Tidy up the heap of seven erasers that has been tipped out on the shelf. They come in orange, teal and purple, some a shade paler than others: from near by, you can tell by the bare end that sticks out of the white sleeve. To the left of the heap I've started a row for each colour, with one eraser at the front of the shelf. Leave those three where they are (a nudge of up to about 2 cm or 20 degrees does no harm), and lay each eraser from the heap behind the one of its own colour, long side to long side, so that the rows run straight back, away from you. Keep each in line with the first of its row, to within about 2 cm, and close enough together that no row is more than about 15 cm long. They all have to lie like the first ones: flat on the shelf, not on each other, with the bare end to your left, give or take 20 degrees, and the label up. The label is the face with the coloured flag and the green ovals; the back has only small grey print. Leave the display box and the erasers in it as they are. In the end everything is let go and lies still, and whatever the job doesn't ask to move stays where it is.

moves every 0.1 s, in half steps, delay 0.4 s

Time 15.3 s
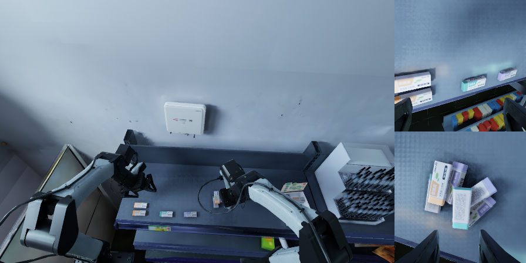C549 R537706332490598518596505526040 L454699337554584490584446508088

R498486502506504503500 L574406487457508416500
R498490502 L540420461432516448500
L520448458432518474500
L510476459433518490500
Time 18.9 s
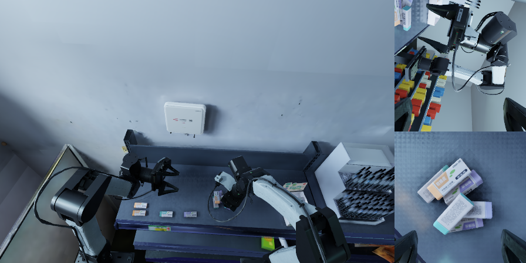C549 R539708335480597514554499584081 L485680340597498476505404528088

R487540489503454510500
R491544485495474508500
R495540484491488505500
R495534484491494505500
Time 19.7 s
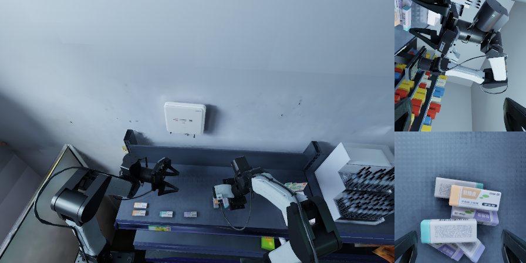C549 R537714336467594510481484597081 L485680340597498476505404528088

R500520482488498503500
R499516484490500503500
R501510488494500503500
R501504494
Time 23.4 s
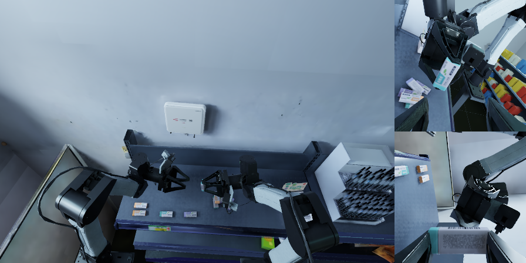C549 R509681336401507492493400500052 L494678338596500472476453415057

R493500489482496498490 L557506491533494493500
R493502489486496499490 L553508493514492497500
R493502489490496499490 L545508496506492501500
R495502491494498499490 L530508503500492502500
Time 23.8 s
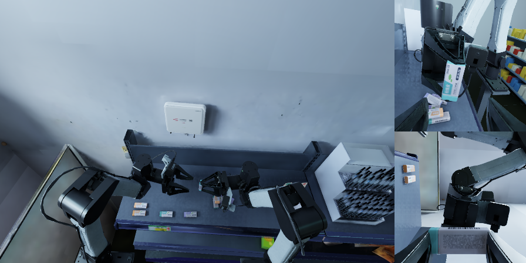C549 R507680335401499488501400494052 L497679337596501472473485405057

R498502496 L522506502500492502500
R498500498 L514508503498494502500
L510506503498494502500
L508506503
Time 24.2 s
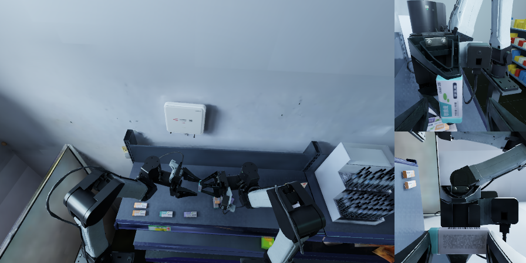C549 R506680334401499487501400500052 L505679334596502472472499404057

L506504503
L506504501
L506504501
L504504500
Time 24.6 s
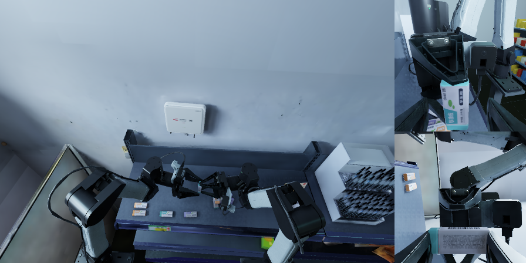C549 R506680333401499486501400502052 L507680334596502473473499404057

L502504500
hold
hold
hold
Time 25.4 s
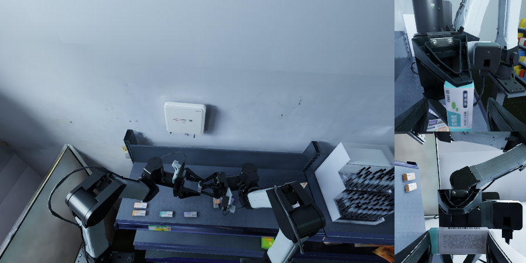C549 R506680333401499486501400502052 L508680335597502475475498403057

L500502502500500500490
L500502500500500500491
L500502502500500500491
hold
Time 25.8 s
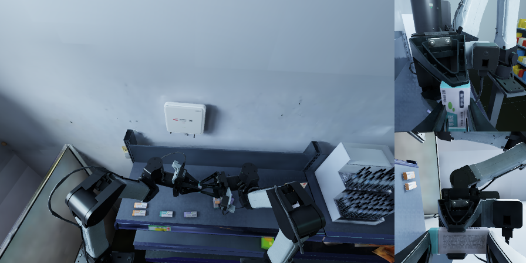C549 R506680333401499487501400501052 L508680334597502474474498403020

R500500500500498500526
R500498500500498500526
R500498500500498500516
L500494500
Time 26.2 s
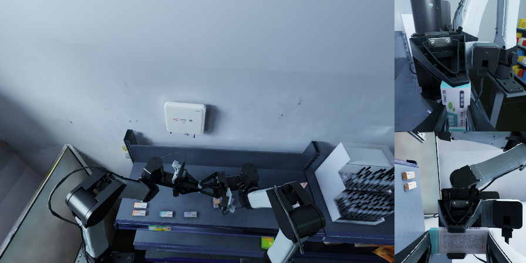C549 R506680333401499487501400501052 L508680334597502474474498403019

L500494500
L500494500
R519488508504502500500 L476486504504498496490
R541476514508504501500 L453476508507496495490
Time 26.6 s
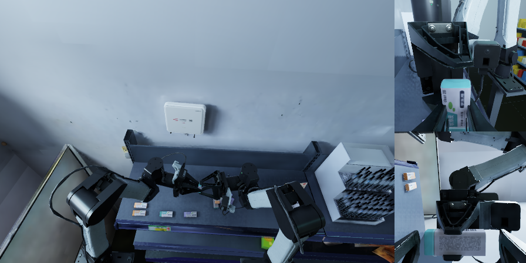C549 R506680333401499486501400501077 L508681335597503474474497403019

R550466521498504498500 L434480520511496511490
R554456525493504493500 L423484527516500528490
R536468521459502488500 L428498524537504556490
R524484518439502486500 L440506525563514576490
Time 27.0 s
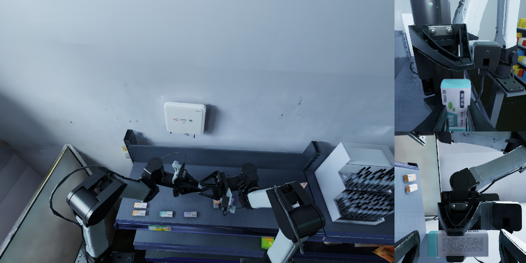C549 R507681333401499485500400503077 L507680335597502475475499403019

R521488516423506481494 L446546519573520599490
R524486518416508478494 L444588523574524617490
R536494525447516465500 L438616523561516630490
R543516532476518452500 L426630515543502642490
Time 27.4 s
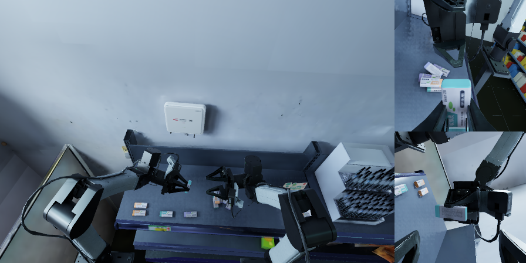C549 R513681335401503488493407537077 L495686337592530474484469406019

R555540533516518431500 L409626508536492634490
R561554532538516417500 L399618503535484622490
R553558519535512425500 L414588500531482581490
R541550510524510438500 L432566496524482544490
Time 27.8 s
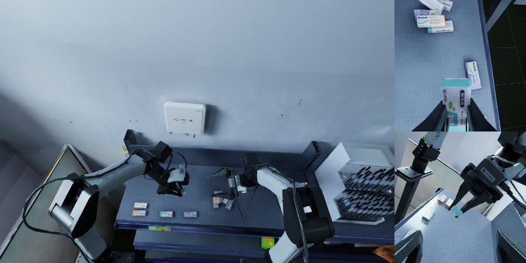C549 R517680335401512488484449584072 L487698335552582478486483403019

R534554507493526443500 L452544494514486519490
R530558505467546445500 L471528489507490509490
R526562504449570443500 L487514489506494505490
R527568508441590442500 L493506487504494502490
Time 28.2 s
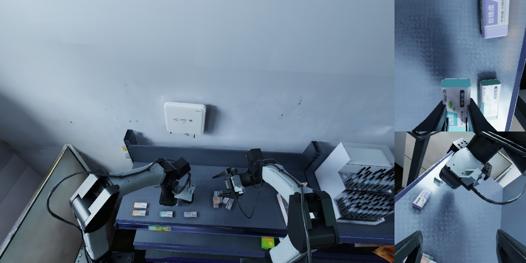C549 R524688338411546497471449581072 L476715333501600492492492401019

R527560508450584453500 L495502488
R529548509461574462500 L495502490
R526526506478550476500 L495502490
R520510504489530487500 L495502490
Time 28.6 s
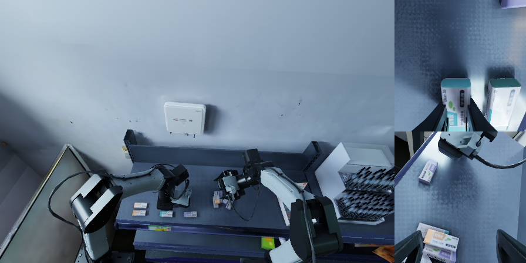C549 R526698339427568505475467591072 L472720332495600497495497400019

R514502503497516494500 L495502490
R510498501500510496500 L495502490
R508498501502506498500 L497502494
R506496499 L498502496
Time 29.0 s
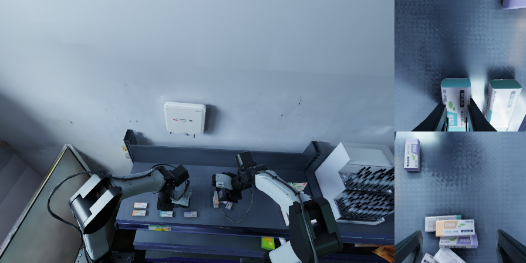C549 R528705340443582510501489599072 L472721332495600498497498400019

R504494498
R502492500
R502496502
hold
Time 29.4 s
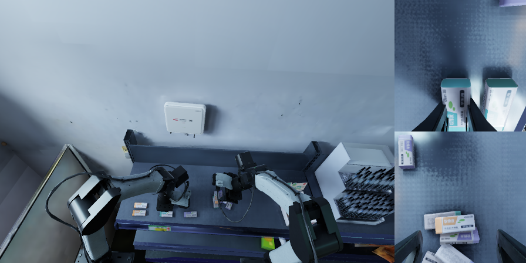C549 R529706340446583511506491599072 L472721331495600498498498400019

hold
hold
hold
hold
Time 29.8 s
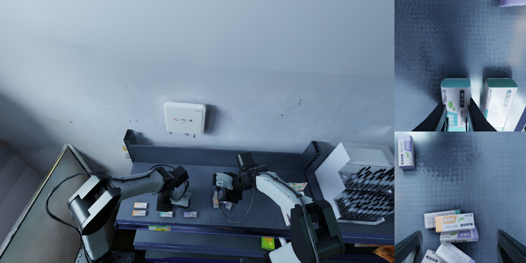C549 R529705340446583512507489599072 L472721331495600498498498400019

L500502498498502500514
L500502498498502500511
L500502498498500500507
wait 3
R498522498494496497500 L504484502503500494500
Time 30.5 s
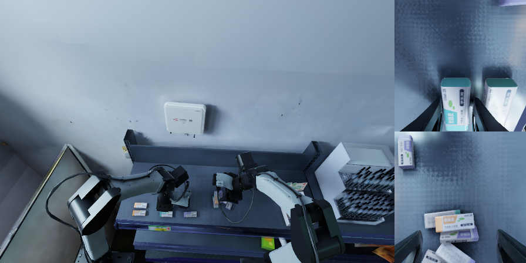C549 R530705340446583512507489599072 L472721331495600498498498400030

R498542496488494497500 L508468505507500491500
R496560496484492497500 L508442505511500485500
R497568494482490496500 L507418509518500482500
R493560493486490501500 L486384523526476480500
R490552495488490503500 L461366533528452480500
R488536495491492505500 L414366536530424483540
R488522495493492505500 L376370541533406485540
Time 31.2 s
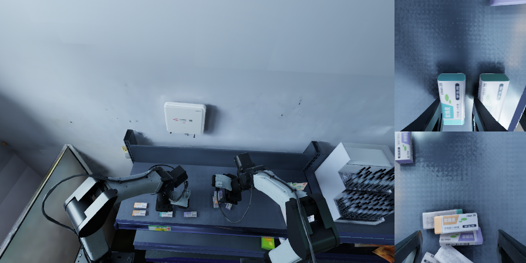C549 R530710340447585508505494600072 L471717330497600499498499400030

R490512495495494506500 L355366545536396481540
R492510495495496506500 L347368547538394479529
R492510495495496506500 L343378544536394477517
R493510493493496505500 L342378540536398475500
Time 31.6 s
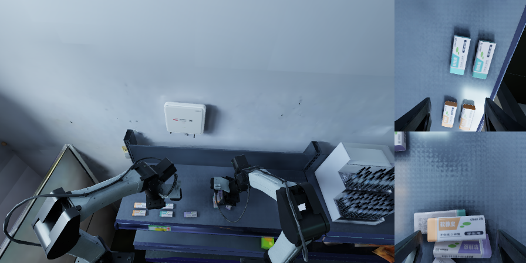C549 R529717340448585503502498600072 L463700330505600508520507402060

R493510491494498503500 L340378538537404473500
R494506495 L341380532535410471500
R498502498 L365400526529426468500
L390420522525440468500
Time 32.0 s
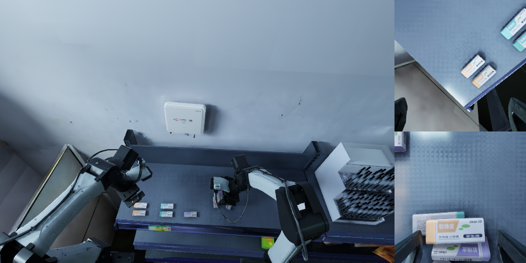C549 R529717340447584503500497600072 L437682334505597524570514430098

L432440516518462474500
L459452512516478481500
L483458509515490491500
L489462507514496497500
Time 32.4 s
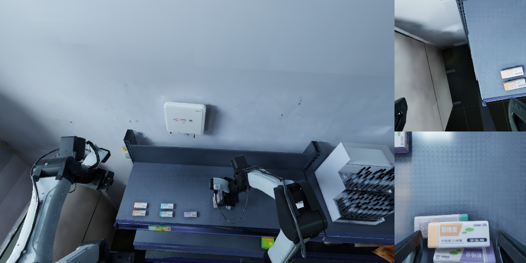C549 R528718340446584501500499600072 L413669338501592538596510473098

L493466507512498501500
L490466505512496503500
L490468505510496505500
L488468505510496505500
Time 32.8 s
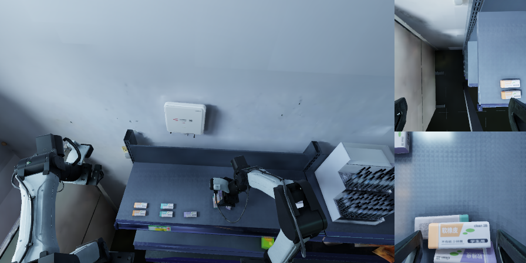C549 R528718340445584500500499600072 L404666339506590542600497491098

L490474503508498505500
L494486499506498505500
L498492500
L498494500
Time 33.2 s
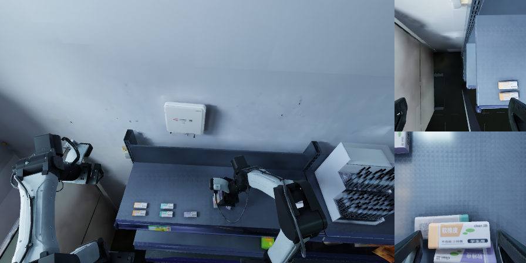C549 R528718340445584500500499600072 L404664340507589544600497491098

hold
hold
hold
R500500500500500500469
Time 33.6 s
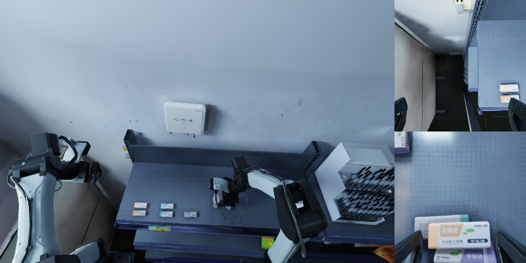C549 R528718340445584500500499600072 L403662340506588547600498492098

R500500500500500500469
R500500500500500500486
R500500500500500500490
R500500500500500500490
R500500500500500500490
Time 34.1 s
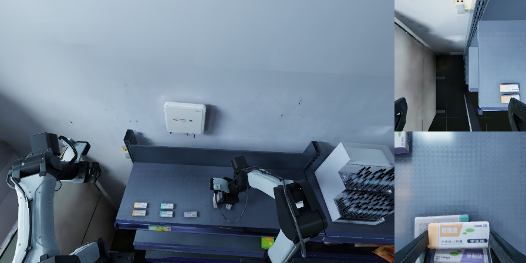C549 R528718340445584500500499600054 L403662340505588547600498492098

R498478504508500503490
R497454510516500503490
R495434508522498506490
R493414505526498506490
R461410505516516503490
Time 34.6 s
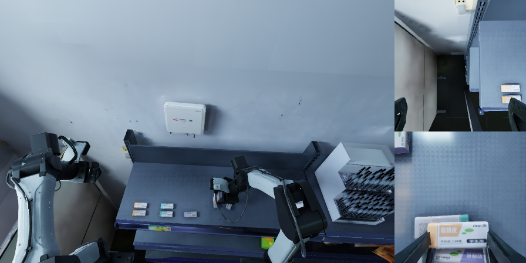C549 R528718340445584500500500600052 L403661340504588547600499492098

R429410508504534498490
R377430503488564495490
R346444510481592492490
R329454509478616498490
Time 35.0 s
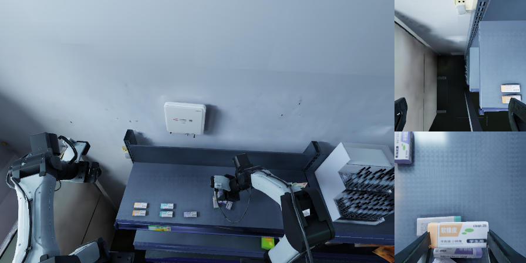C549 R527711341443582508500491600052 L403661340504588547600499492098

R326466516478632500490
R331478521481642506490
R333478525489648511490
R339478526496648520490
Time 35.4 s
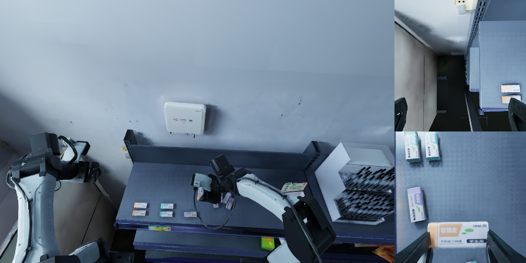C549 R504703336448584514519495598052 L403661340504588547600499492098

R337476529505646529490
R367482528511634531490
R395486527517620532490
R437488528518594526490
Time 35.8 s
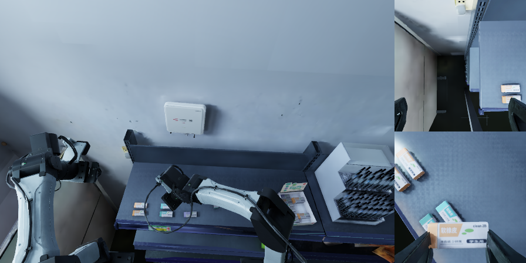C549 R472703333464589529569505572052 L403661340504588547600499493098

R459486530520570524490
R482476526518544518490
R492470523517526512490
R497468516513516507490
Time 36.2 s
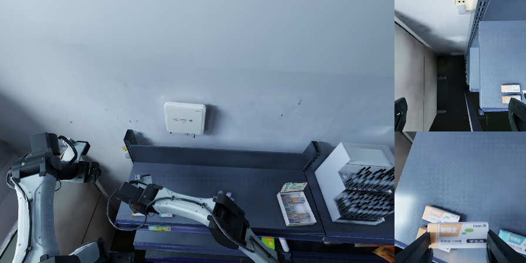C549 R451706332480588543596508528052 L403661340504588547600499493098

R497472512512510505490
R497476510512508503490
R497478510512506501490
R497482508510504501490
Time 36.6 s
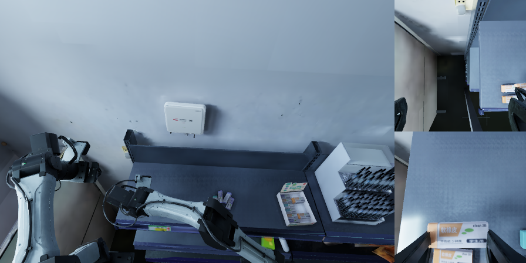C549 R446708335486585551599515502052 L403661340504588547600499493098

R498488504506502501490
R500496502
hold
hold
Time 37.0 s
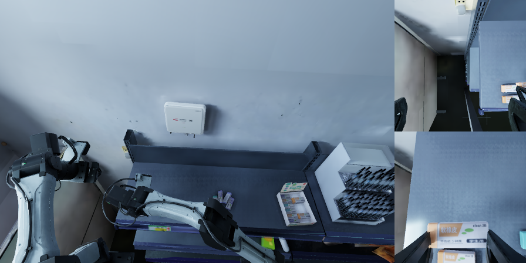C549 R446705336486583554599517499052 L403661340504588547600499493098

hold
hold
hold
hold
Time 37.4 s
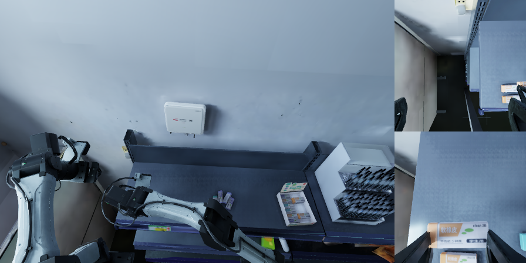C549 R446704337487582556599517499052 L403661340504588547600499493098

hold
R498528504500500496490
R495554508501502494490
R493570509503504492490
R493570513507504495490
R490554517508504499490
R492542517510504499490
R497528514508504499490
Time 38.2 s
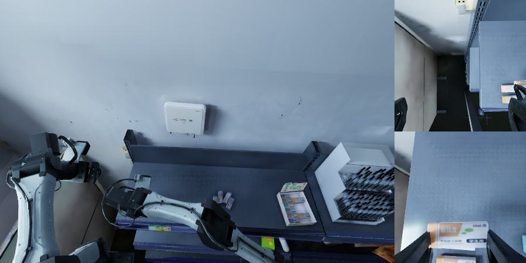C549 R446710337489582556599514498052 L403661340504588547600499493098

R497516512508504501490
R495500510506504503490
R497500508
R499500506
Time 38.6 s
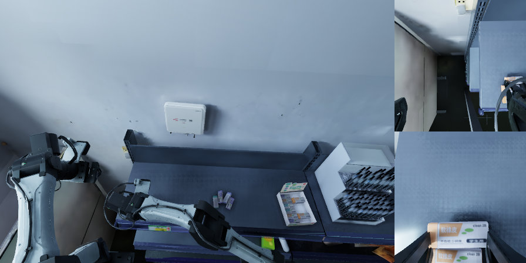C549 R444718339491581558599513498052 L403661340504588547600499493098

R502500504
hold
hold
hold
